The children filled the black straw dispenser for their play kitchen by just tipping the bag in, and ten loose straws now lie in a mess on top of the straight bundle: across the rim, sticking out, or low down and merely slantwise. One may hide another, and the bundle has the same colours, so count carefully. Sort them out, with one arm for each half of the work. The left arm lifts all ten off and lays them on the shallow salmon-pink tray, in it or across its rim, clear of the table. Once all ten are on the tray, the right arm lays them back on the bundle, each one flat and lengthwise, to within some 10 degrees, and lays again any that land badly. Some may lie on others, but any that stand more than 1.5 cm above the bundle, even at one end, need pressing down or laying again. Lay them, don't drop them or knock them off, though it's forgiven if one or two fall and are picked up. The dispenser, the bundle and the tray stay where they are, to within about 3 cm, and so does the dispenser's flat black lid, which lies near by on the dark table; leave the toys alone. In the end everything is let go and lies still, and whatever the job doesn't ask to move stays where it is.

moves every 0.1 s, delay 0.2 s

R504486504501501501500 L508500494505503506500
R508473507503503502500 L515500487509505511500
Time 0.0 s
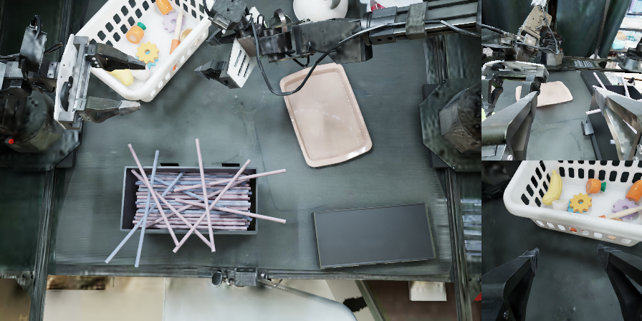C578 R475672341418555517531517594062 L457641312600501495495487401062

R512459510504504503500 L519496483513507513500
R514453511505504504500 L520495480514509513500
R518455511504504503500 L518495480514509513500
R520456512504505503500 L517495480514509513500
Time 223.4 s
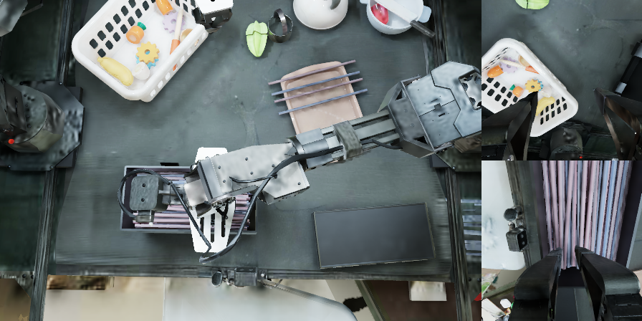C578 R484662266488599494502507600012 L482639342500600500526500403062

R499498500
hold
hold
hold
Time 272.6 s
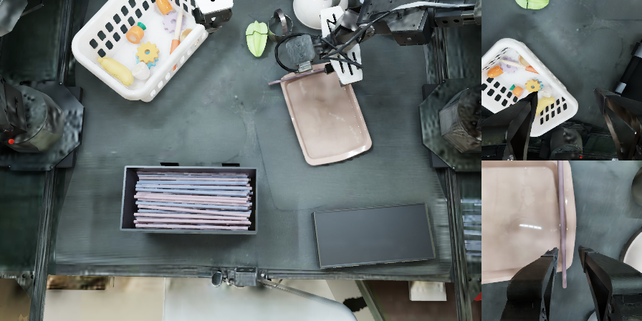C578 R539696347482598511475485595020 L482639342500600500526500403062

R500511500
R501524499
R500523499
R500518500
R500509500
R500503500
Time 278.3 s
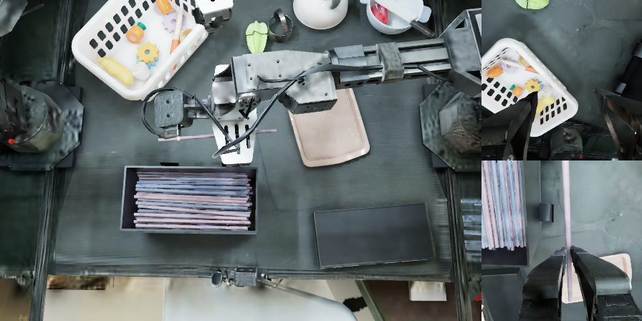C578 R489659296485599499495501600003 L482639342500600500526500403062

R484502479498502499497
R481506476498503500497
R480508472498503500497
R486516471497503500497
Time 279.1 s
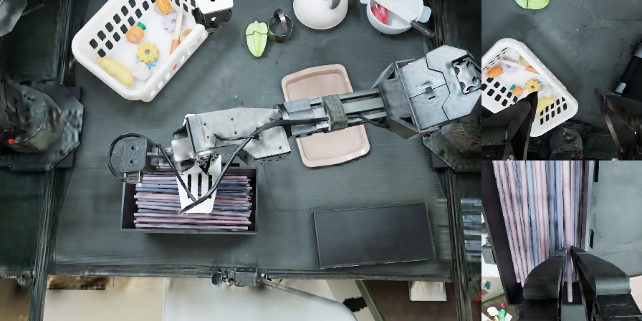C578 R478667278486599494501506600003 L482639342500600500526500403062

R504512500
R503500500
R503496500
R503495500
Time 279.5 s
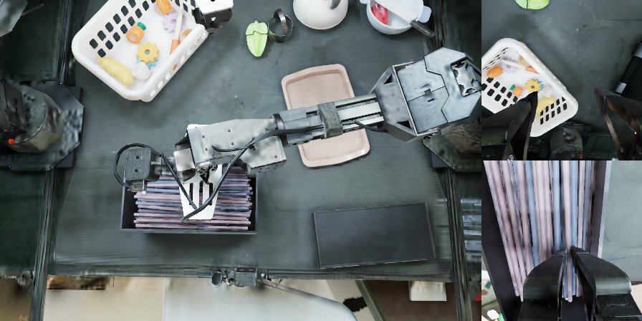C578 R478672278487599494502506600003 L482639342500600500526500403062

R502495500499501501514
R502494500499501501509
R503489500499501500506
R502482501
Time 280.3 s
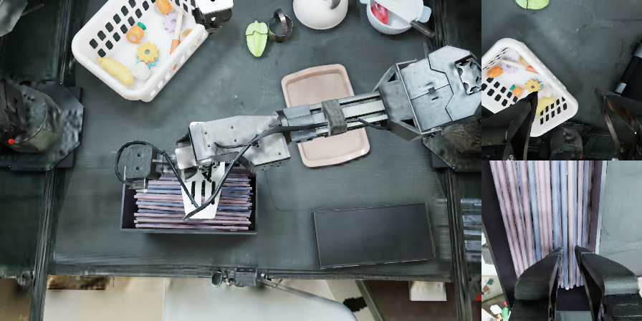C578 R480667278489599494502507600012 L482639342500600500526500403062

R498489503
R498492503
R498492502
R498493502
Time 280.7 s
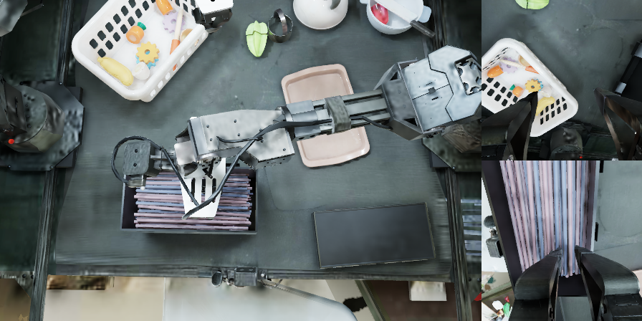C578 R480663278488599494502507600012 L482639342500600500526500403062

R498495502
R499495502
R500497501
R500498501
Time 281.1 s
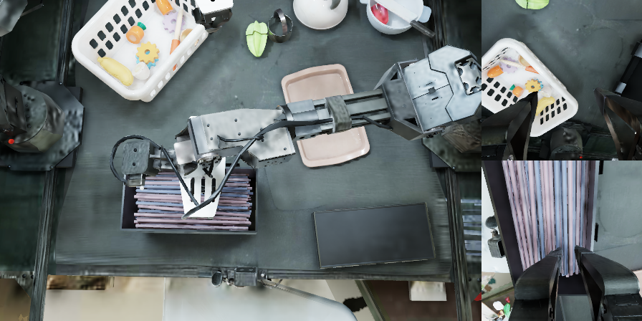C578 R480662278487599493502507600012 L482639342500600500526500403062

hold
hold
R500502501
R500502501
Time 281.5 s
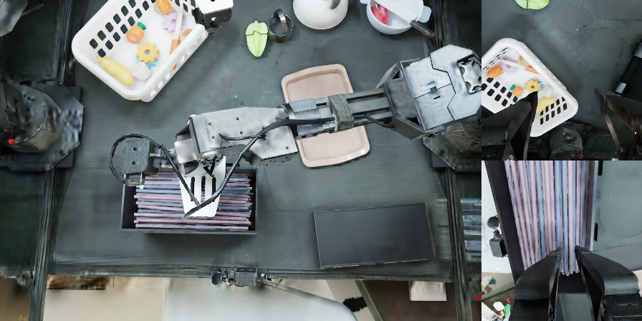C578 R480661278486599493502507600012 L482639342500600500526500403062

R500502501
hold
R500502501
R500502501
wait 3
R513493503
R525486507
R536472510500499501540
R543465511500499502540
R548463513500500501536
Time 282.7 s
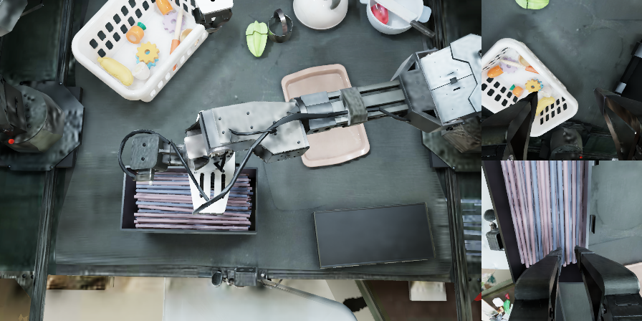C578 R487658280487599493503507600025 L482639342500600500526500403062

R550463513500500500517
R540475511500499500506
R529487509
R521496506
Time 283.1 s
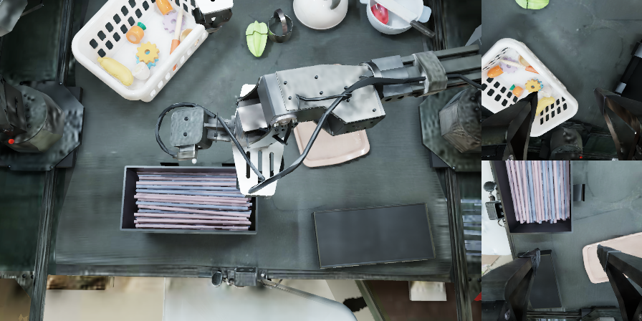C578 R503644284485599493503507600061 L482639342500600500526500403062

R516499503
R512499503
R509501502
R508501502
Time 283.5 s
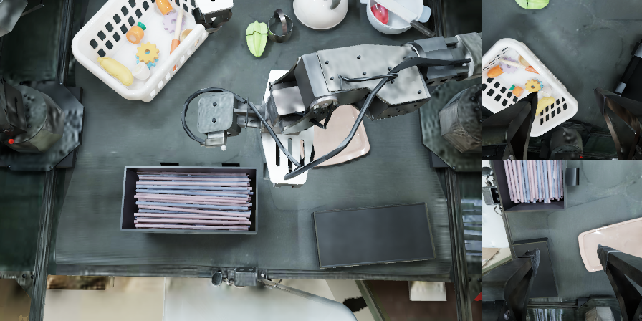C578 R509641286485599493503507600061 L482639342500600500526500403062

R507501501
R508501502
R507502502
R504503501
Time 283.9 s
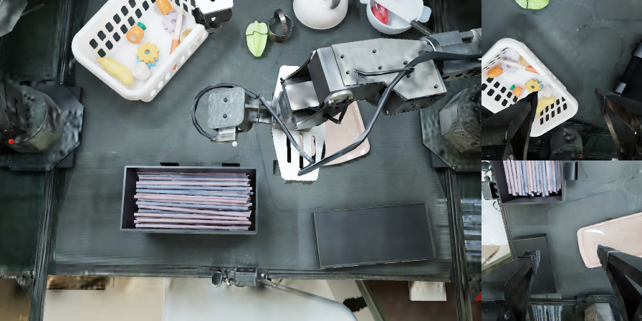C578 R512640287485599493503507600061 L482639342500600500526500403062

R501504500
R500504499
R500504499
R500504499
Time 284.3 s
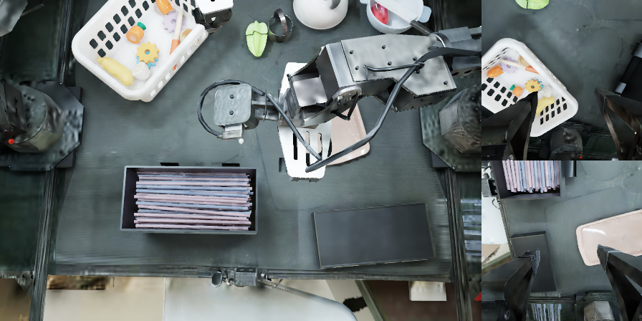C578 R513640287485599493503507600061 L482639342500600500526500403062

R499504499
R500502500
R499502500
R500502500
R499502500
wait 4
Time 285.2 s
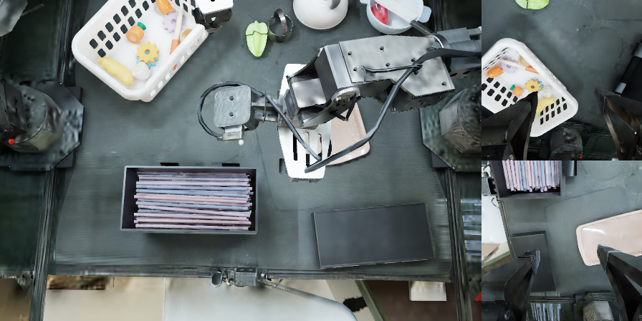C578 R514640287486599493502507600061 L482639342500600500526500403062

hold
hold
hold
hold
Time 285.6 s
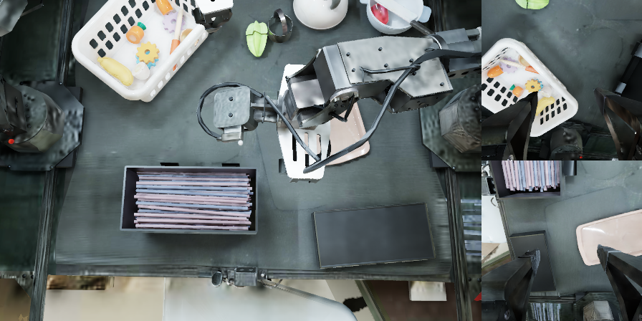C578 R514641287486599493502507600061 L482639342500600500526500403062

hold
hold
hold
hold
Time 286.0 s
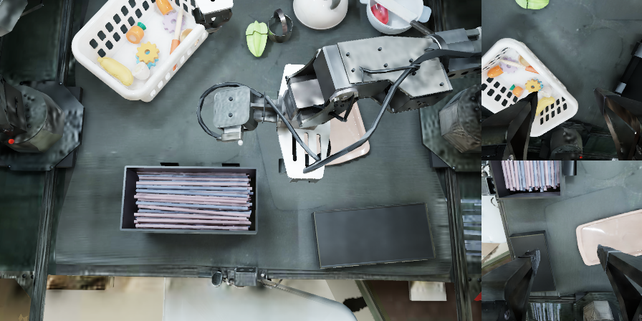C578 R514641287486599493502507600061 L482639342500600500526500403062

hold
hold
hold
hold
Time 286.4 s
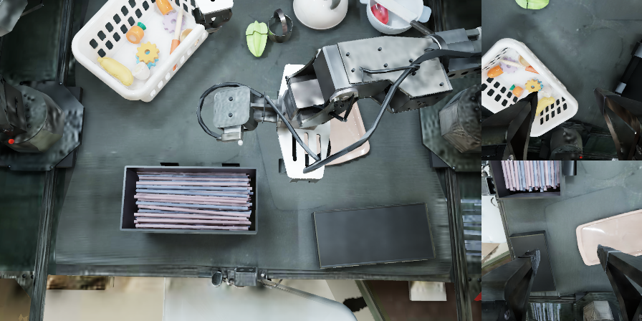C578 R513641287486599493502507600061 L482639342500600500526500403062

done
